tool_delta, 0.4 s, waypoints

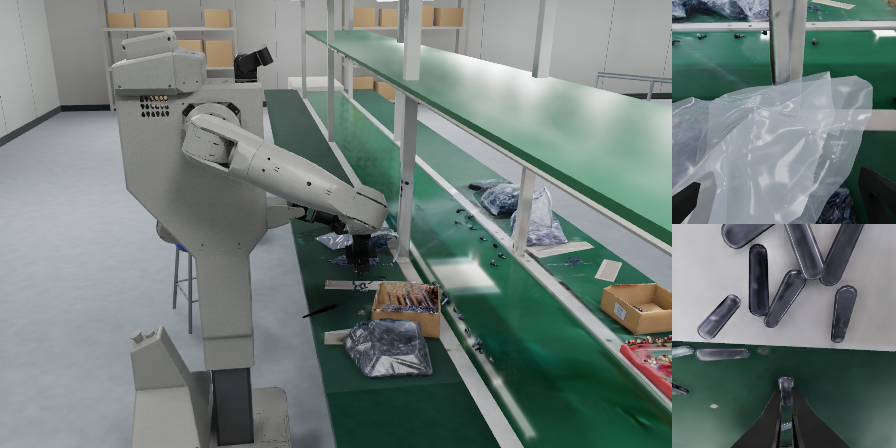R 82 857 1867, -1 98 22, -100 0 -3, 6. L 66 744 2027, 93 35 15, 15 1 -99, 89. Camera 875, 0 34 94, 100 0 0

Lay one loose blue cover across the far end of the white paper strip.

R508471473510504548497 L497500500500500500499
